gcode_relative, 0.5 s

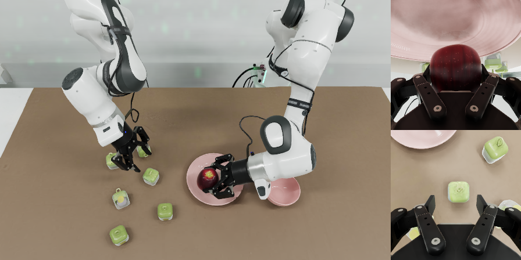R 598 -206 101, 21 43 -88, 90 -44 0, 69. L 646 -2 60, -8 -82 -57, 99 -11 2, 76. Camera 1042 -65 880, -59 3 -81, 3 100 2

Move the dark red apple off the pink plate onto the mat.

T1 G91 G1 X0.0 Y0.0 Z0.0 A0.0 B0.0 C0.0 S68.5
T2 G91 G1 X-59.4 Y-9.6 Z11.7 A-0.2 B0.0 C0.3 S34.9
